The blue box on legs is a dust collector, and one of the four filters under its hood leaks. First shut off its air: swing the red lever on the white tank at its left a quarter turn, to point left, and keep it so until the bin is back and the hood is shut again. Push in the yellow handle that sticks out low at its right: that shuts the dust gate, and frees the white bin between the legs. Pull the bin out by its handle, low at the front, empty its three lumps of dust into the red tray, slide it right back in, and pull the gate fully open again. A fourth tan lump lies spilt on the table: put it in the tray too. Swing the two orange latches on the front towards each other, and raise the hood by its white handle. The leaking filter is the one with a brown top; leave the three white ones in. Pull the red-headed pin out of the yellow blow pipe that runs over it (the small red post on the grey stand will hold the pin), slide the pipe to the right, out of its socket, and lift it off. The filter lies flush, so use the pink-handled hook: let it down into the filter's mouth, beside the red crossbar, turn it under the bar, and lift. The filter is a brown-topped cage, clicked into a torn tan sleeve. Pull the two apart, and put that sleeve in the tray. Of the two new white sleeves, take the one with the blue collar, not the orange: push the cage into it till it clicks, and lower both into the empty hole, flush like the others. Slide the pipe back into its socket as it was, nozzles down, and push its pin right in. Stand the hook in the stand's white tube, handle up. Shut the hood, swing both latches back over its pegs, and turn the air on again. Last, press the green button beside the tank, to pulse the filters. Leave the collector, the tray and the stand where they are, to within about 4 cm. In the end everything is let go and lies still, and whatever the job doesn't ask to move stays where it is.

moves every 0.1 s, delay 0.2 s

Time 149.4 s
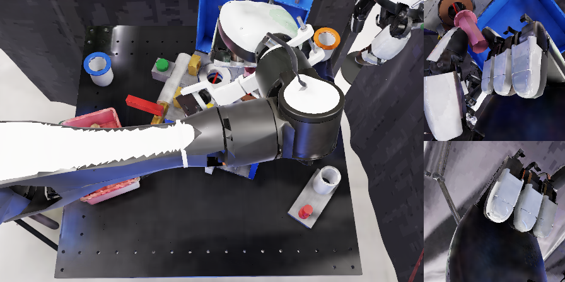C567 R567646360435576499500500400041 L519631335518596520468486594018

L501500498
L502499497
L501496497
L501495498
L500492499
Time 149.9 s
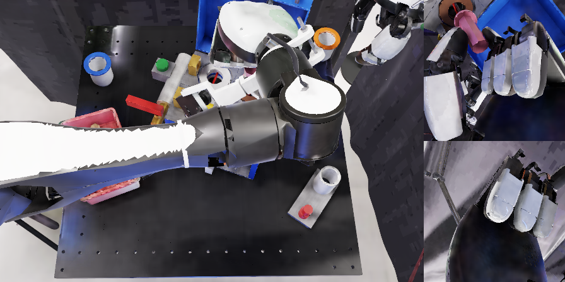C567 R567646360435576499500500400041 L519631334518596520467486593018

L500488500
L500480501
L500474501
L501470501
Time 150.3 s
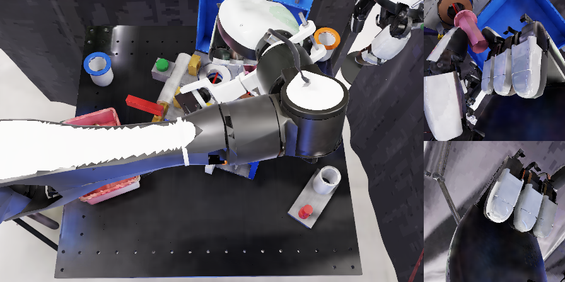C567 R567646360435576499500500400041 L518629334517597520467487593018

L501469502
L501470502
L500470502
L499465502
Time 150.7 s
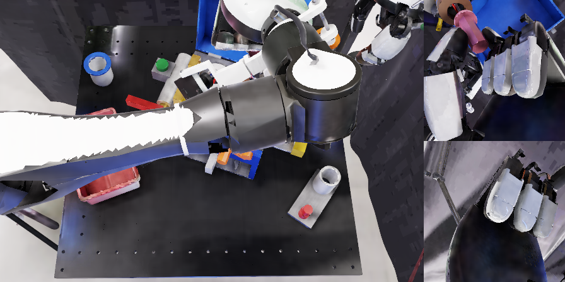C567 R567646360435576499500500400041 L520619333518597519468488594018

L499461502
L497454495501503500490
L495450488500508500490
L491455476500513500490
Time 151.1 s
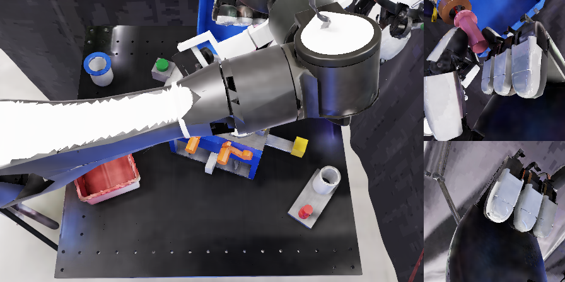C567 R567646360435576499500500400041 L519607333518597518469488594018

L488462466500516500490
L487489465499516501490
L488510469499514500490
L489517477499511500490
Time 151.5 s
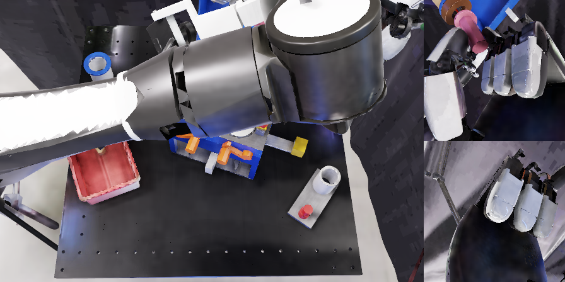C567 R567646360435576499500500400041 L518592323519597514487489599018

L488523479499512502490
L489524479499514502490
L490520484499511501490
L490521485499512501490
